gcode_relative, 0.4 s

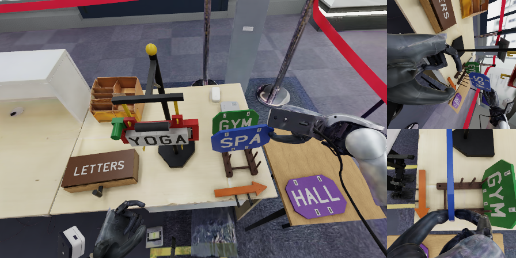R 501 -250 217, 0 50 -87, 100 2 1, 8, tips 71 117 114, 58 128 125, 38 110 68, 21 117 74, -1 120 70. L 299 97 196, 25 -94 23, -95 -20 22, 41, tips 54 -94 137, 44 -151 138, 17 -115 74, -1 -124 83, -22 -128 77. Camera 227 -36 638, 58 0 -82, -4 -100 -3

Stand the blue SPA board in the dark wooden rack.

T1 G91 G1 X6.1 Y-7.6 Z-0.7 A0.0 B0.0 C0.0 S0.0
T2 G91 G1 X0.0 Y0.0 Z0.0 A0.0 B0.0 C0.0 S40.2
